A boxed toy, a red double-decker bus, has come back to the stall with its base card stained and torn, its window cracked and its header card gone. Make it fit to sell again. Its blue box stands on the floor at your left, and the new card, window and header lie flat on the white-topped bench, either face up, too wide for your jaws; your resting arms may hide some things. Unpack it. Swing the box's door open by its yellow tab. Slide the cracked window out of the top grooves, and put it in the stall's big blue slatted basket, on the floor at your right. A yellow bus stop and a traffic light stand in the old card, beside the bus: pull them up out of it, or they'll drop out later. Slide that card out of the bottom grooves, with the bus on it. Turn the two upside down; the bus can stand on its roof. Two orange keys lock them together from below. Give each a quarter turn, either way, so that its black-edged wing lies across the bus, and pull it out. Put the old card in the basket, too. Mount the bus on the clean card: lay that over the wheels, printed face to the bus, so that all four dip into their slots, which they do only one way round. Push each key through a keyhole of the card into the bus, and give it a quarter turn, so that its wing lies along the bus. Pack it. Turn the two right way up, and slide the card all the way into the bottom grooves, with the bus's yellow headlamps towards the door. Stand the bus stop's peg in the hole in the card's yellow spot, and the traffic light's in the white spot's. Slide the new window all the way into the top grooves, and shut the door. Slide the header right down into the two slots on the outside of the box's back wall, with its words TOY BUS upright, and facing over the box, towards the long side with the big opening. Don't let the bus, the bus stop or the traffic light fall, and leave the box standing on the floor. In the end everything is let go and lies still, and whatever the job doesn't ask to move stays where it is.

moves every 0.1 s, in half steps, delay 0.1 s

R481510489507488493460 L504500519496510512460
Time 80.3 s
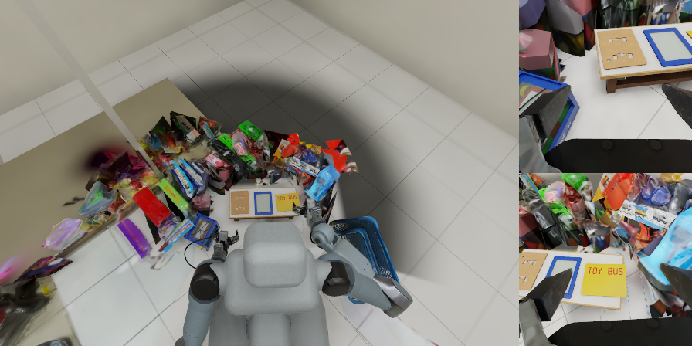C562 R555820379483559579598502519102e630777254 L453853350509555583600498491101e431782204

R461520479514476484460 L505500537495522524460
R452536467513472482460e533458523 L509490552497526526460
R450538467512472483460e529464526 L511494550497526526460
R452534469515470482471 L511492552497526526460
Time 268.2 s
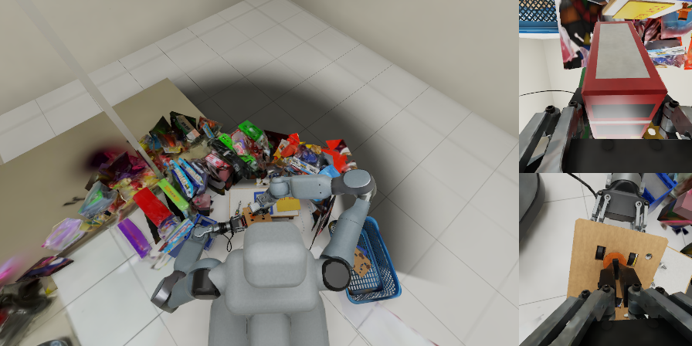C562 R488831359457589484464499593006e598720352 L490845358595510531469500595050e402797256

R500502502496512499494e500496500
R500502500e494486501
hold
hold
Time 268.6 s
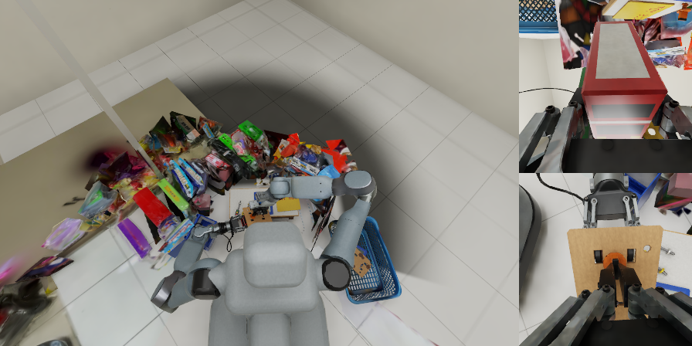C562 R488831359456589485469501595006e598721352 L490845358595510531469500595050e402797256

hold
R500500500500498500515
R500500500500500500515
R500500502500500500512
hold
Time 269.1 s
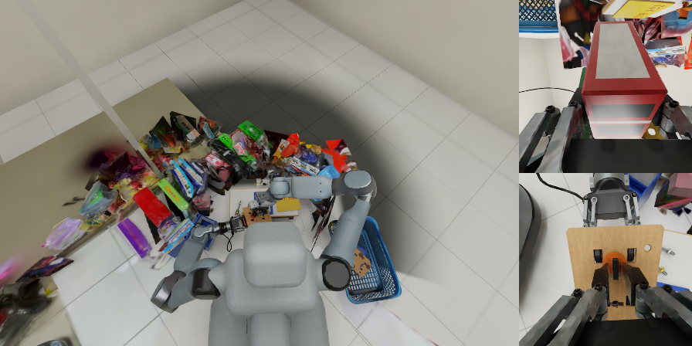C562 R488831359457589485469501595020e599721352 L490845358595510531469500595050e402797256

hold
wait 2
R512474504
R523450507
R526436514
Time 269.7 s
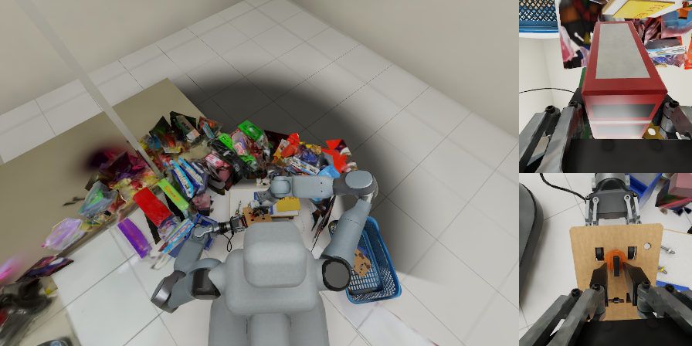C562 R491827359457589484469501595020e600718350 L490845358595510531469500595050e402797256

R525436511e519438478
R515462508e506452487
R509488505
R503500496
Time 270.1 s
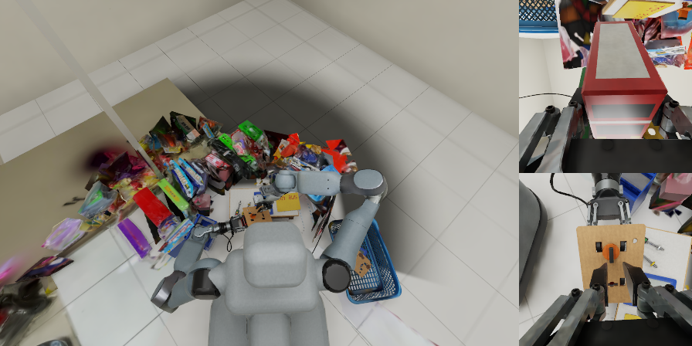C562 R494819361457589485469501595020e603710348 L490845358595510531469500595050e402797256

hold
hold
hold
hold
hold
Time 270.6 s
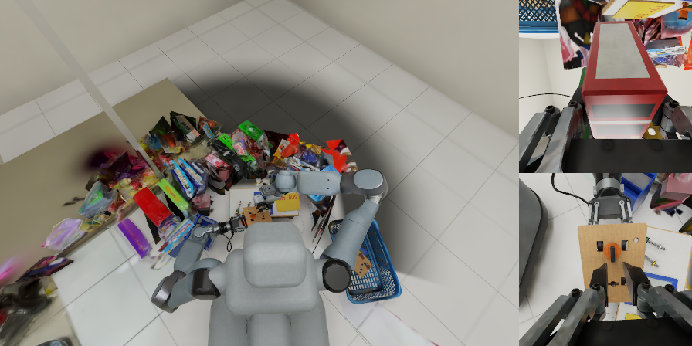C562 R494819361457589485469501595020e603709348 L490845358595510531469500595050e402797256

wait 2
R514496528506490497500
R527490554513478494500
R522492549511486495500
R520502549511484495500
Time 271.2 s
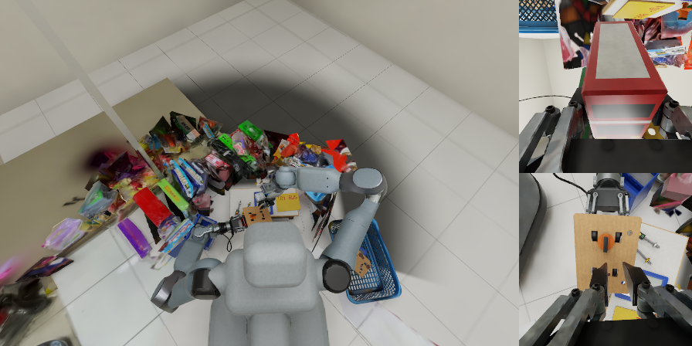C562 R497817368460591486460496591020e601707348 L490845358595510531469500595050e402797256

R524512558513474492500
R519508553511482493500
R519512553511482493500
R526522560513474492500
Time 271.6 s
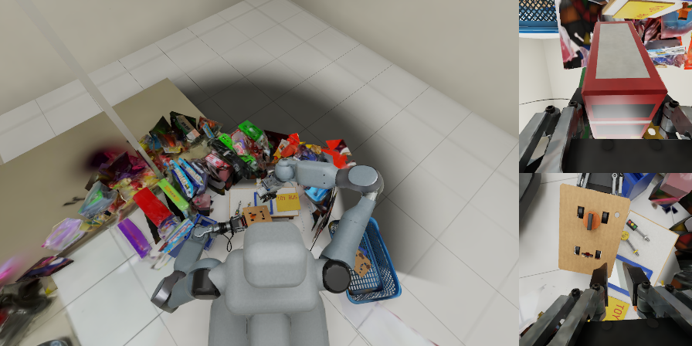C562 R501819377467593487444491583020e596705350 L490845358595510531469500595050e402797256

R520518549511482493500
R520524545509482493500e468494512
R523532552511472491500e457500516
R524526546509480491500
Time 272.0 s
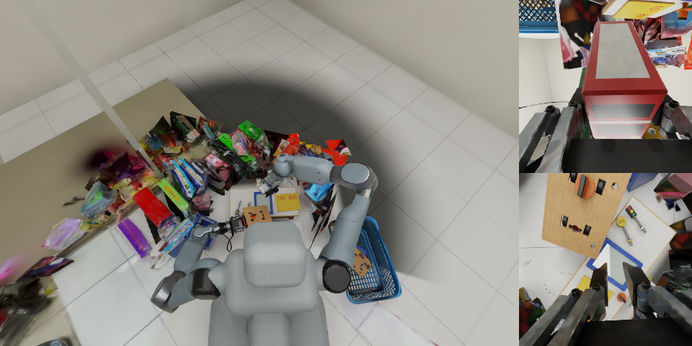C562 R505824387473596490430488570020e590705352 L490845358595510531469500595050e402797256

R522530543507482491500
R524542548510474489500
R521536541507480493500
R523538539507482493500
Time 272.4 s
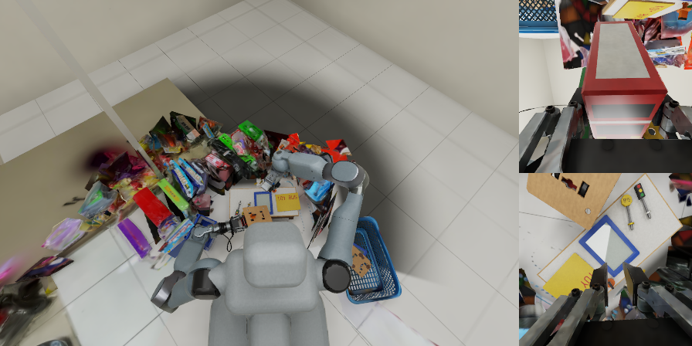C562 R509830395480598492419488558020e583707355 L490845358595510531469500595050e402797256

R526548546509476491500
R519544537505478491500
R521548535505480491500
R523554541507476491500e480550513
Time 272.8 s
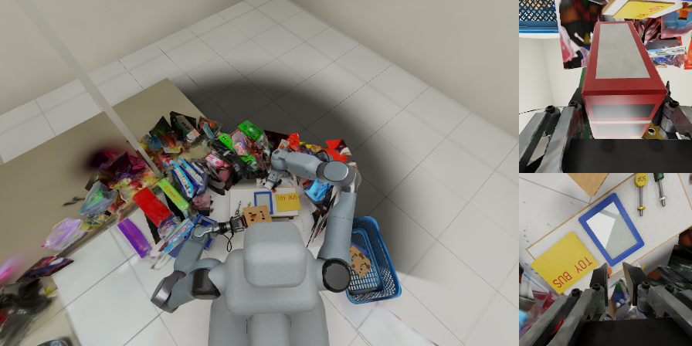C562 R513838404487599495410490542020e578713358 L490845358595510531469500595050e402797256

R524554533505480491500e487554510
R516554530503480492500
R516556534505476493500
R520558533505480493500
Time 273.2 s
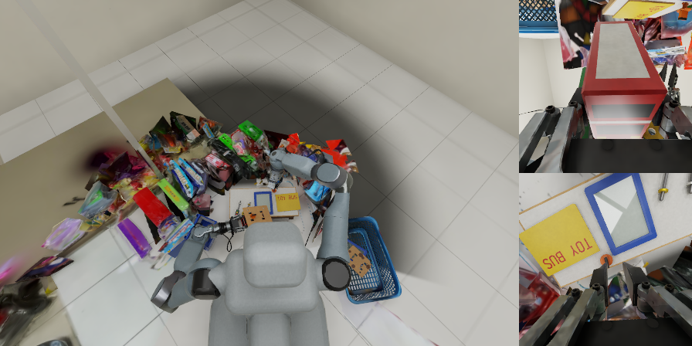C562 R517849411494600497403495525020e574721360 L490845358595510531469500595050e402797256

R516538518501490494500
R509532511501494496500e498540502
R507534511503494496500e502544500
R504538503500496500500
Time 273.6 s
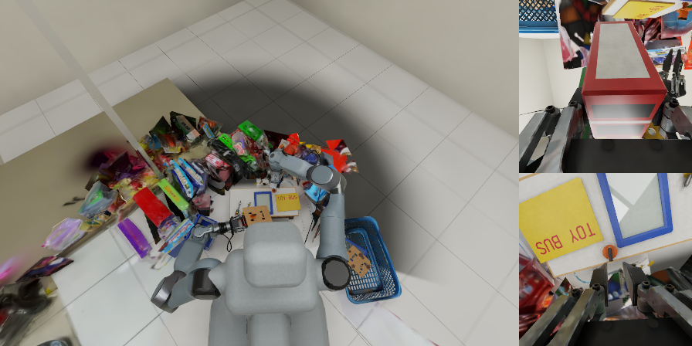C562 R520856414498600499402498519020e570728360 L490845358595510531469500595050e402797256

R503530504500496500500
R503522506500496498500
R503518504
R504518503500498498500
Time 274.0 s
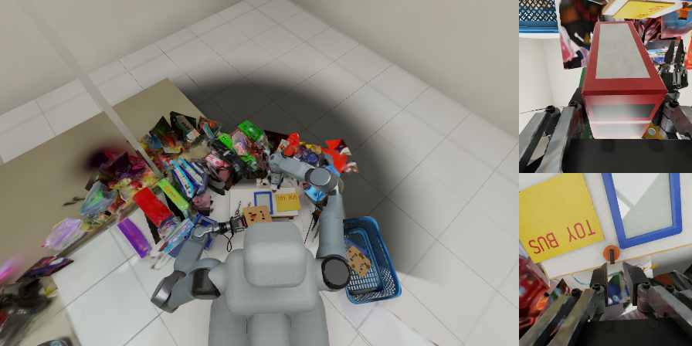C562 R520861415498600499401498516020e569733360 L490845358595510531469500595050e402797256

R504518503500496498500
R504518503
R504516503e500522498
R504512501e504518499
